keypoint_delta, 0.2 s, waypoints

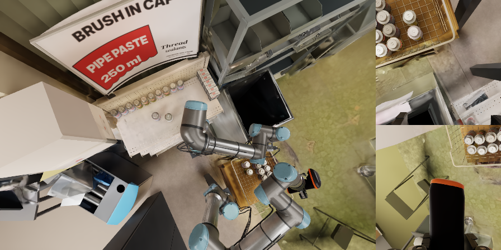R 580 847 -188, 66 67 -33, -5 48 88, 40. L 492 1137 70, -3 100 -5, -100 -3 1, 88. Camera 1365, -1 99 16, 100 1 0

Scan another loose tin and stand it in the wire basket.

R500500500498519534502481466 L465458551501501510501500496
